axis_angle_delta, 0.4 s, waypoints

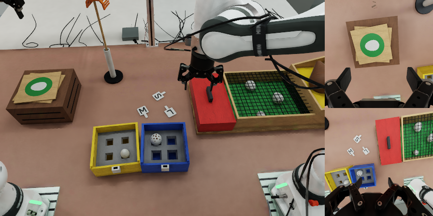R 304 -154 304, -7 -1 -100, -17 -99 2, 87. L 547 508 470, 1 2 -100, -12 -99 -2, 88. Camera -195 7 869, 60 -4 -80, -7 -100 0

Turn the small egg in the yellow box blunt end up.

right position: -9.8 15.6 -4.6; rotation: 0.25 0.54 -0.80 5.3
